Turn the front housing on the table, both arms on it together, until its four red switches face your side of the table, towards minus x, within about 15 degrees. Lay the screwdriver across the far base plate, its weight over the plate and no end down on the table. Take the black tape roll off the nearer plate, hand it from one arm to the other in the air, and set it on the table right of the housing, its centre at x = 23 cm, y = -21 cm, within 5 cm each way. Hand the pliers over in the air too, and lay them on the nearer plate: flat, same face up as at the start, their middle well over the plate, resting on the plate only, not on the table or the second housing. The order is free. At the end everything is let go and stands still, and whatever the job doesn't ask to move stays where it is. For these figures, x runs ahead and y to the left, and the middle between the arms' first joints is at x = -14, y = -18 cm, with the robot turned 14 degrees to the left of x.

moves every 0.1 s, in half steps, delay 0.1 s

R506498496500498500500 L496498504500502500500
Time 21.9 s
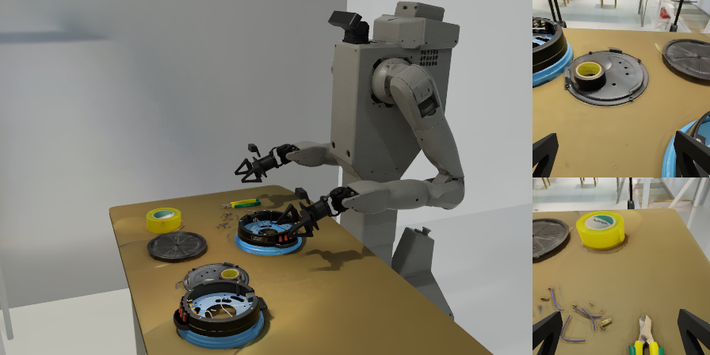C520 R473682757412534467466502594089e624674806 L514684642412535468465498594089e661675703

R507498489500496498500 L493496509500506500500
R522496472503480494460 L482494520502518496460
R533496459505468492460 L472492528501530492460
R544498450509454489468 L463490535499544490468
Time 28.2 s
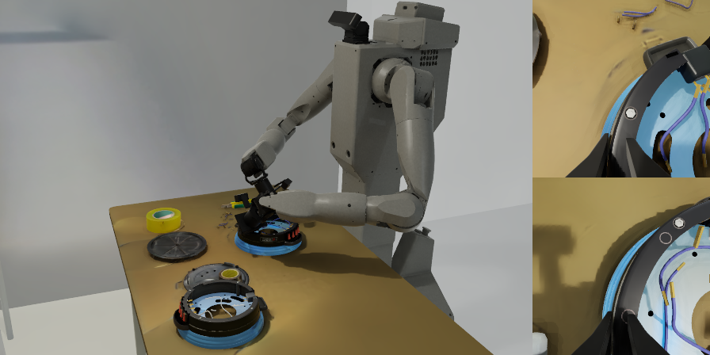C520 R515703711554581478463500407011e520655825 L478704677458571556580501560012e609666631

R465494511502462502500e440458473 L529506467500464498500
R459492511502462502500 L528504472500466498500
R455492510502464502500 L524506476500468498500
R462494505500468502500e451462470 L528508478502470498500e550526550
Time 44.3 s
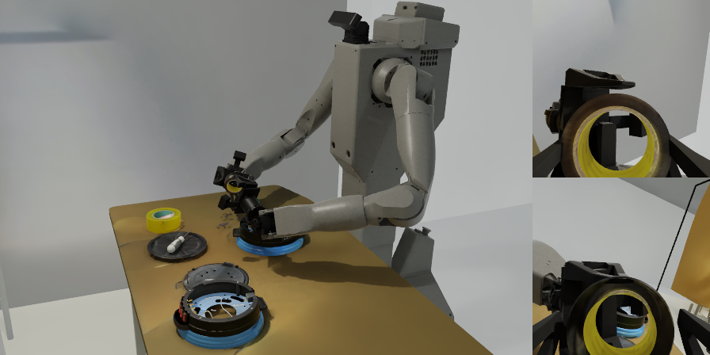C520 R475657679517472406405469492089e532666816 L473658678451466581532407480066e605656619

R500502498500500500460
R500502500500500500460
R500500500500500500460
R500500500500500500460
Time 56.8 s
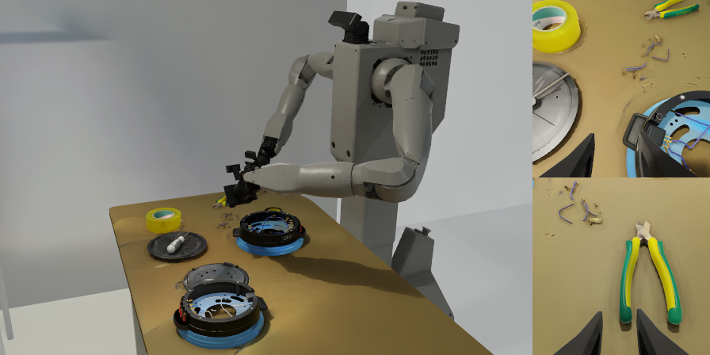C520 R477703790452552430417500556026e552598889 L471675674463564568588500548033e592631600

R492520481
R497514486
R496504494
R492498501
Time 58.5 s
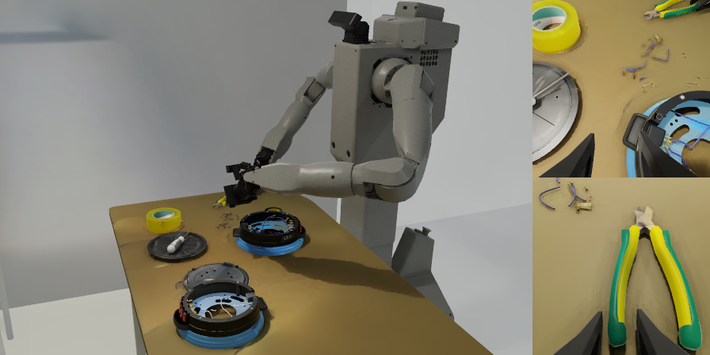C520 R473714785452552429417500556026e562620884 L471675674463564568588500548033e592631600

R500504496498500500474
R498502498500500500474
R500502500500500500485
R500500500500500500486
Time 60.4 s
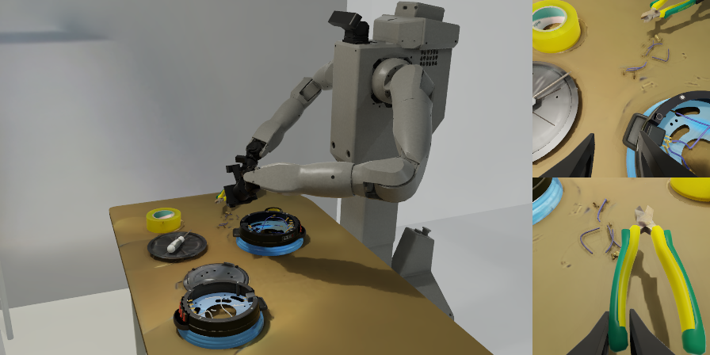C520 R471701769470553421407501536015e554622881 L471675674463564568588500548033e592631600

R478468434496476504490 L495500506498498498500
R475468436496478502490 L495500506
R474466432496476502490e470554454 L489498513496500498500
R474468432494478504490e470552452 L491498509
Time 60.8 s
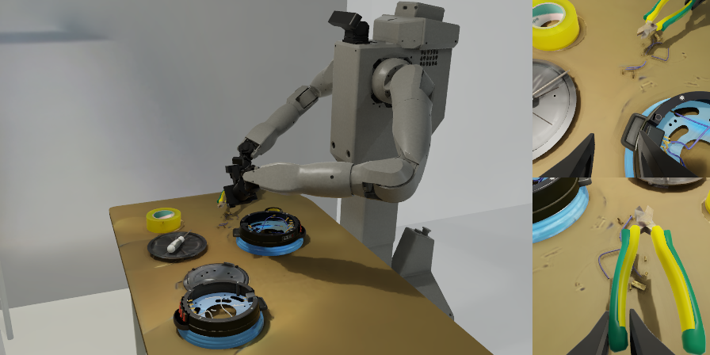C520 R470699757485554417402502518015e550631875 L471675675464565567588499548033e591631601

R478472428494478504490 L476498522492496497500
R482474431496478502490 L479498518492496499500
R480472429496476502490 L470496531490496497500
R476468432494478502490 L482496520494498497500
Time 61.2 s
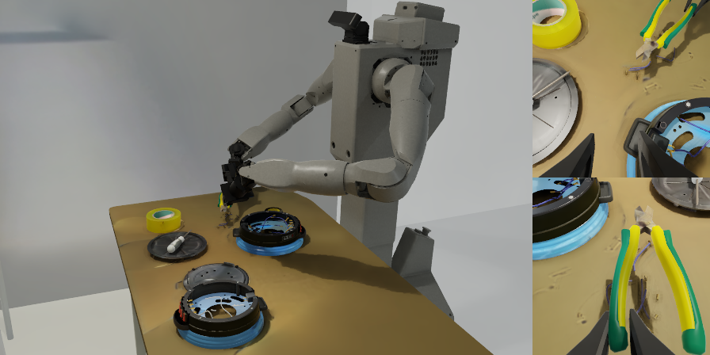C520 R468697745500553416400502501015e543640865 L468676679465569563587499550033e587632603

R478470426496476504490 L468498531488496495500
R482474433496478504490 L476498522490498497500
R484472425494474502490 L465498533486496495500
R486476433496478500490 L476496524492496497500
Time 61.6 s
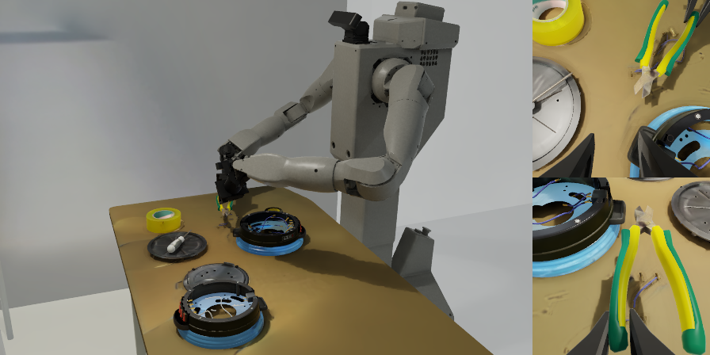C520 R467695733514553417401501484015e534646854 L463677684467576556585499552033e580632606

R483474421496474502490 L472504522492496497500
R489474435494478502490 L483506515
R489472421494474502490e455520417 L479514516492496495500
R493478436496478502490 L485508511494498497500
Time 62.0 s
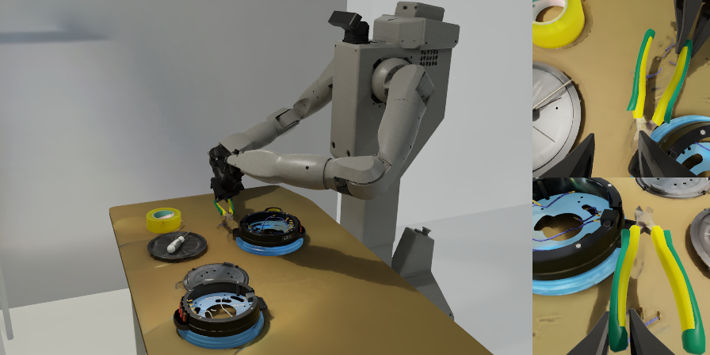C520 R465693721529553420406502467015e525650841 L460678688468579552584499554033e574632610

R500480426496476502490 L485512511
R509478417494472500490 L491520509e488494503
R505480433494480500490 L492524503e492492499
R498478450494490502490 L496516498
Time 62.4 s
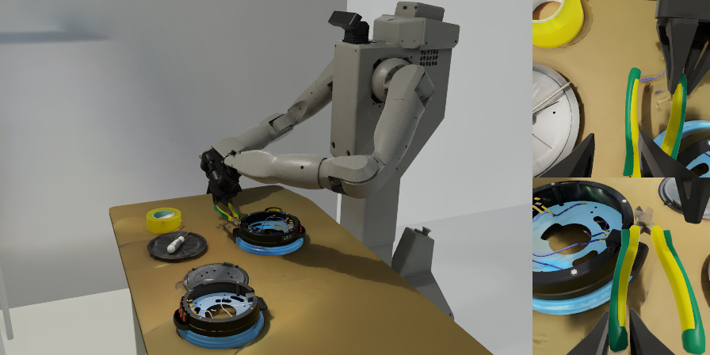C520 R467693708542553426413502451015e518653827 L458682690469581550584499554033e571632612

R502484480496496502490 L492498495
R496494500 L492494499
R494496504 L494496498
R496496504 L494496498
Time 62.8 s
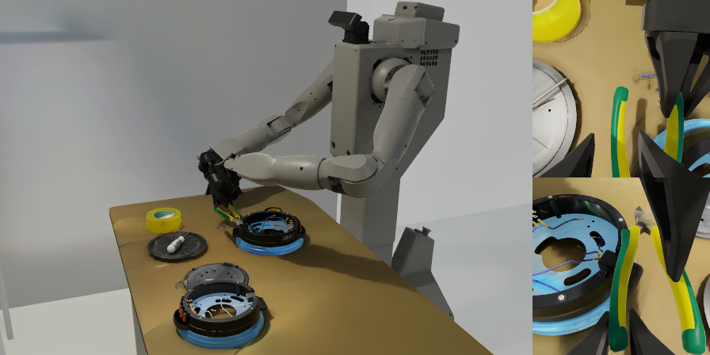C520 R467691702544552427414501448015e516653822 L458684690469581550584499554033e570632612

R496494504 L496496498
R496496504 L496498498
R498496502 L496498498
hold
hold
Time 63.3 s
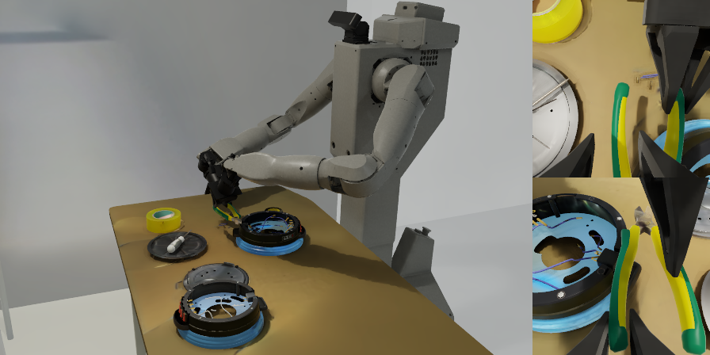C520 R467690703544552427414500449015e516653822 L458684690469581550584499554033e570632612

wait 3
L500506504500502500500
L500512506500506500500
L501522510500508500500
L503530510498510500500
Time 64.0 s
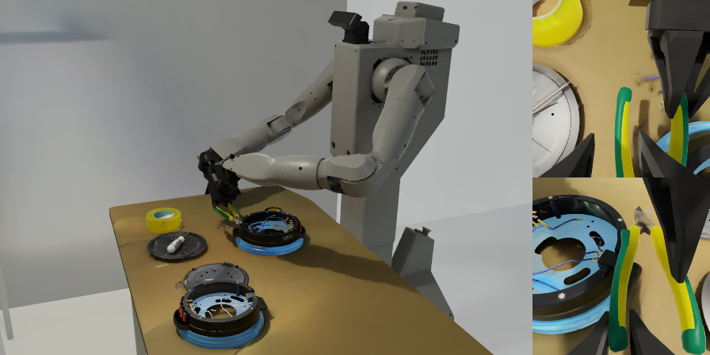C520 R467690703544552426414500449015e516653822 L457684690469580551585500553034e570632612

L503534510498506498500
L501532508
L498524504
L500516504
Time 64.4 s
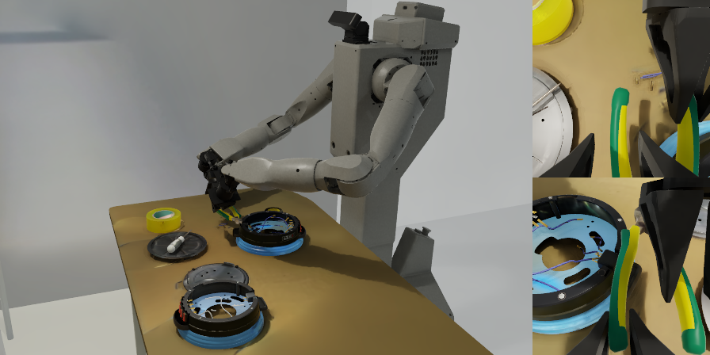C520 R467690703544552426414500449015e516653822 L457689692471581551587500550034e568633614

L502512502500500500467
L504508500500500500467
L504506500500500500482e500494496
L504506498500500500486e498492496
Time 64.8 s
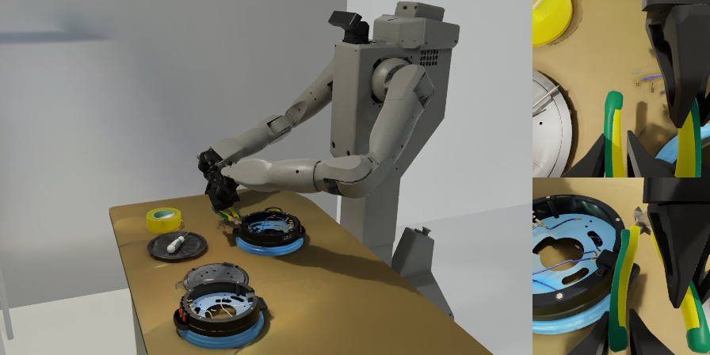C520 R466690703543552426414500449015e516653822 L456690693471581552587500550016e568633615

L504506498498500500486
R502496498 L502504496498500500486
R502496498 L500504496
L500502496
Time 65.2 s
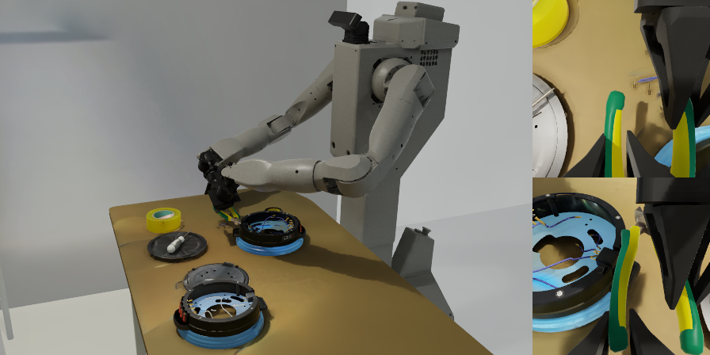C520 R466691703543552426414500449015e516653823 L457691694471580552587499549015e568633614

hold
L500504498
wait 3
R500498500500498498514
R502498500500498498509
R500500500500500500507
R490514503502504504500 L502492506
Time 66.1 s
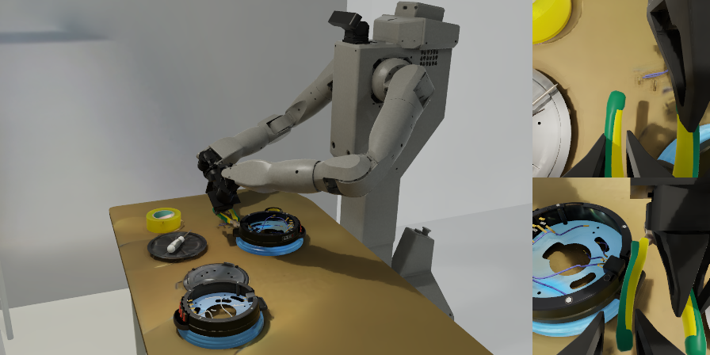C520 R467688703546549426415501448023e516653822 L457693692470581550587501550015e568633614

R498516504 L501488508
R498512504 L500488506
R497496506 L500492504
R497484508 L500496504
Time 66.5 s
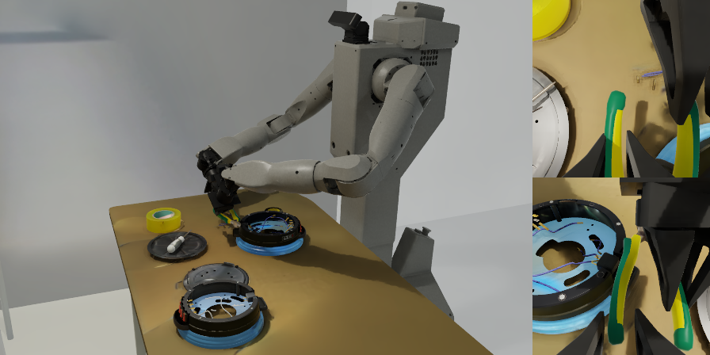C520 R466688703544550426414500449023e516652823 L457693693471581551587500550015e568633614

R484468527 L503498492
R474456546 L507498483500498500490
R454462572 L512500455500490500490
R445470583 L516502428500484500490
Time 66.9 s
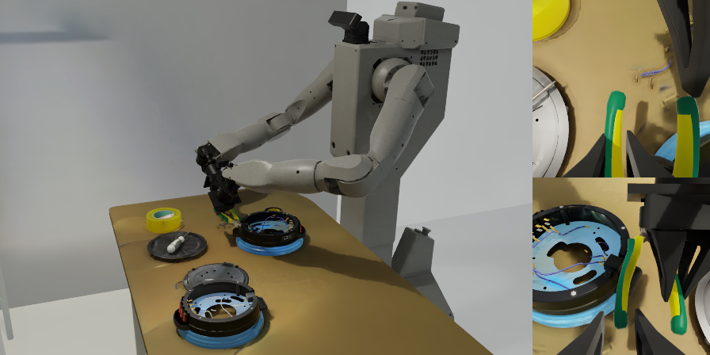C520 R464683708546550426415500448023e515650826 L457691691470581551587500550015e569632613

R457484568 L517510394498478498490
R470492547 L518518372498474496490
R488498521 L509520363498474498490
R496498504 L501518361498474498490
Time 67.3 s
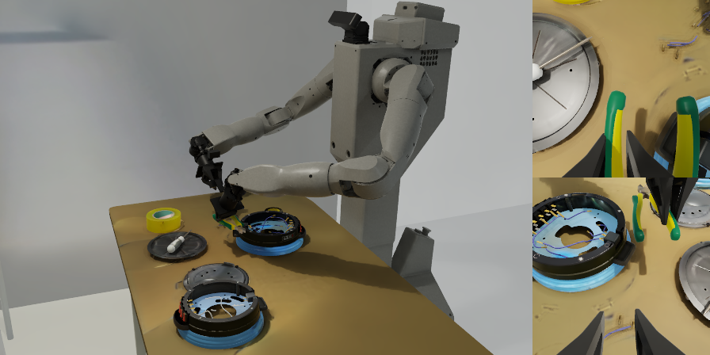C520 R456680721544551426414501449023e514646832 L460691672464581547579500562015e579631607

L490520360498474500490
L483520363498472500490
L481528365500472498490
L481534369500474498490
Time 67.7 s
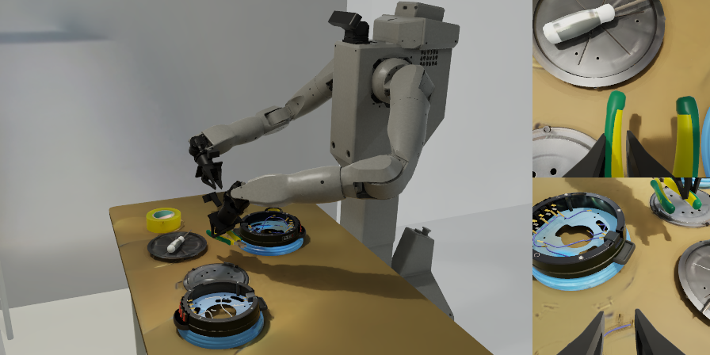C520 R456680721544551426414501449023e514646832 L457694646456581539566500575015e585630602

L478544379500474500490e503520512
L479550387500474498490e495526518
L485564415500480498490
L492580456500488496490
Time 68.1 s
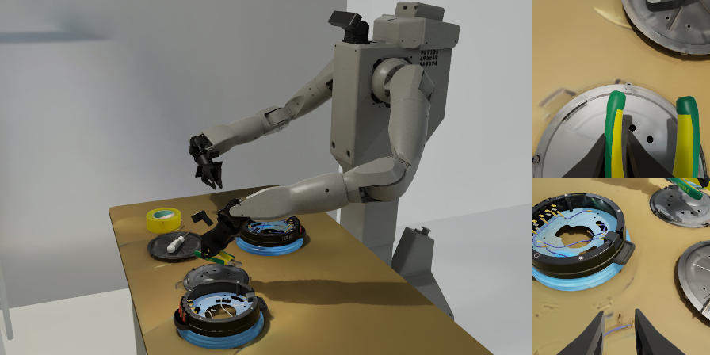C520 R456679721544551426414500449023e514646832 L452700619448581529551501586015e586632604

L495568492
L498556504
L498538506
L498524502
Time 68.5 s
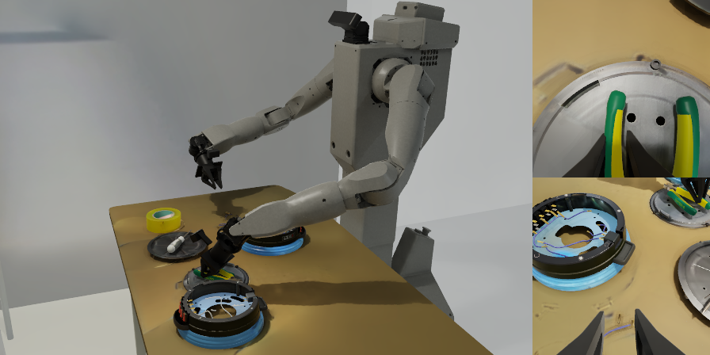C520 R456679721544551426414500449023e514646832 L451712616449581528548500588015e583636607

L500516500
L502514502
L502512502
L502512502
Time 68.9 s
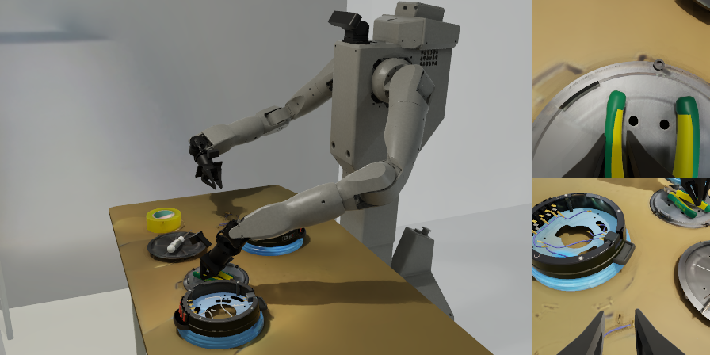C520 R456679721544551426414500449023e514646832 L451713616449581529548499588015e582636608

L502512504
L502512502
L502512502
L502508502
L502506502
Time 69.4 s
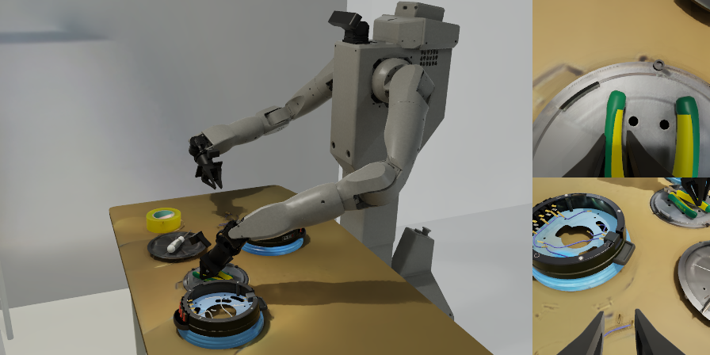C520 R456679721544551426414500449023e514646832 L451713616448581529548499588015e582636608

L502506500
L500504500
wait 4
L502502502500498500514
L502502500500498500509
L502502500500500500507
hold
L500496502
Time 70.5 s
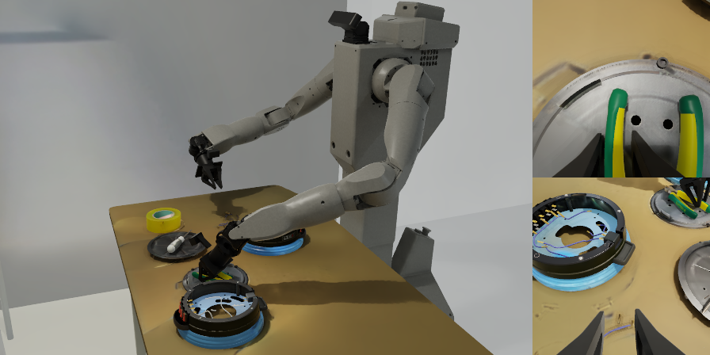C520 R456679721544551426414500449023e514646832 L451714615448581527547500588023e582637609

hold
L502488500
L504478498
L517454491500500500538
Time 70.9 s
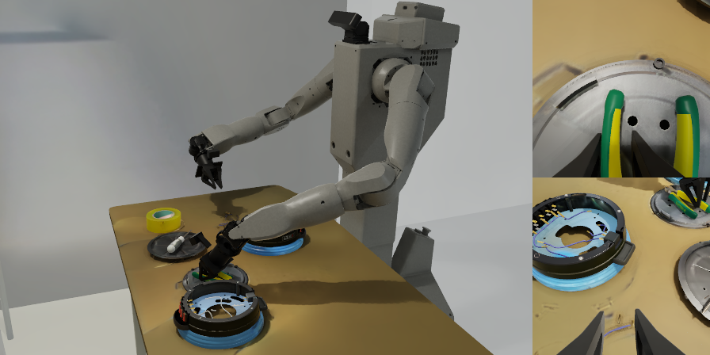C520 R456679721544551426414500449023e514646832 L451714617448581528548500588023e583636608

L530434477500498500538
L547420460500498502524
L560420447498498502506
L555442455
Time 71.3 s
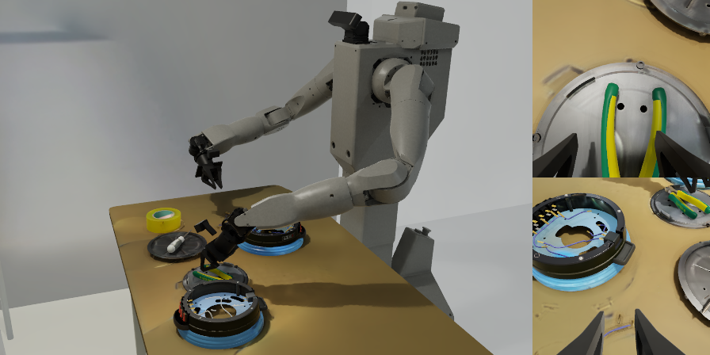C520 R456679721544551426414500449023e514646832 L456701615448580529549500587059e590632602

L541464466
L521486484
L508498503
L500500506
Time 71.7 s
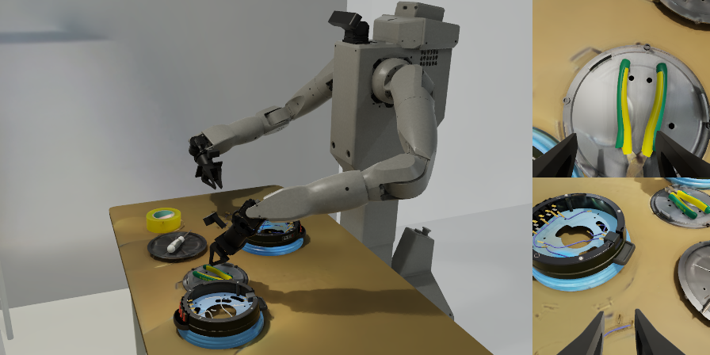C520 R456679721544551426414500449023e514646832 L463694608447580527547501588060e598627597

hold
hold
hold
hold
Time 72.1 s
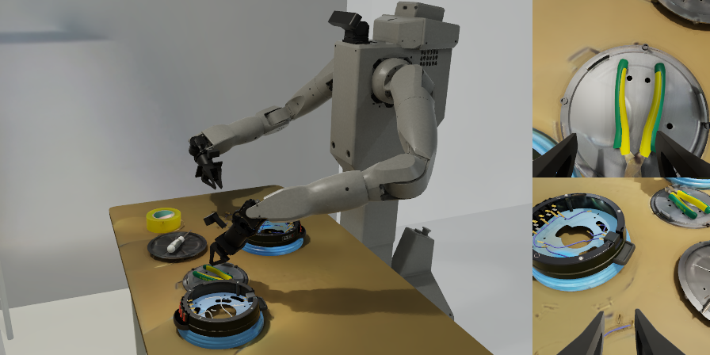C520 R456679721544551426414500449023e514646832 L463694608448580528547501588060e598627597

hold
hold
hold
hold
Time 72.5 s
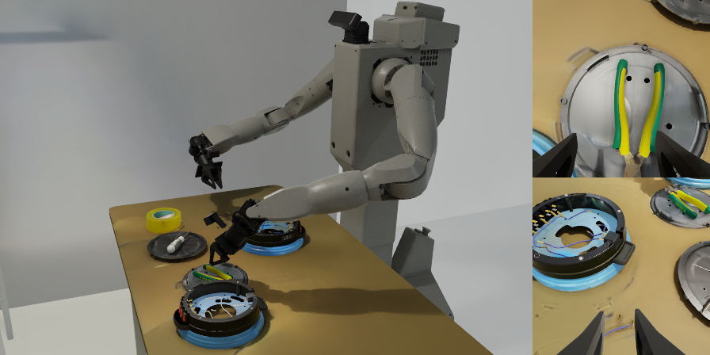C520 R456679721544551426414500449023e514646832 L463694609448580528547501588060e598627597

hold
hold
hold
hold
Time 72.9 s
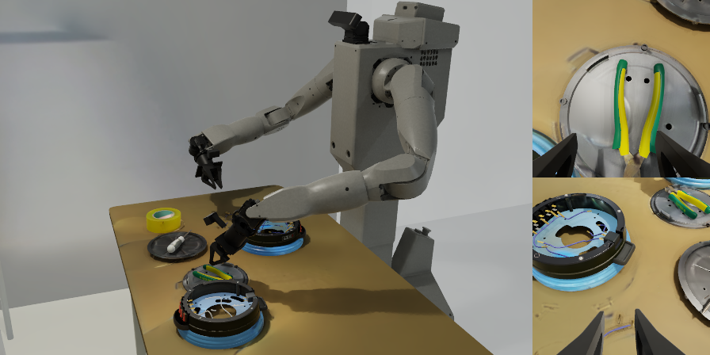C520 R456679721544551426414500449023e514646832 L463694609448580528547500588060e598627597

done
